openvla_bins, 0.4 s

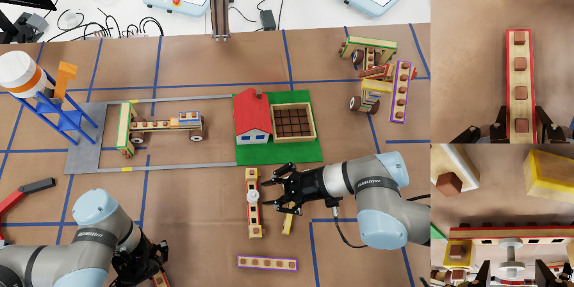R 138 138 761, -76 27 60, 1 91 -41, 47. L -160 343 745, 25 71 66, -88 45 -15, 31. Camera 828, -5 -41 -91

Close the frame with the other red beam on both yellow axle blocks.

140 127 123 128 128 128 139 128 122 118 129 129 127 1
